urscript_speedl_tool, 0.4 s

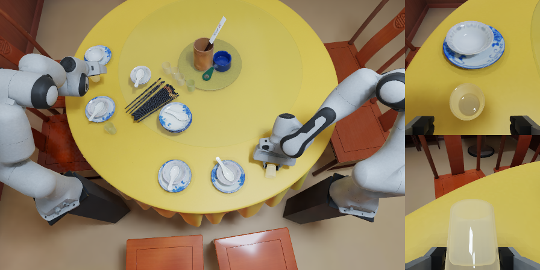R 325 1237 346, -11 80 -59, -98 0 18, 45. L -625 1159 857, -9 87 49, 99 3 13, 70. Camera 1264, -1 92 39, 100 1 0

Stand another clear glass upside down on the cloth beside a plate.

speedl(in_tool([0.000, 0.000, 0.000, 0.00, 0.00, 0.00]), a=5) # right
rq_move(128) # right
speedl(in_tool([-0.001, -0.002, 0.009, 0.01, -0.01, -0.04]), a=5) # left
rq_move(21) # left
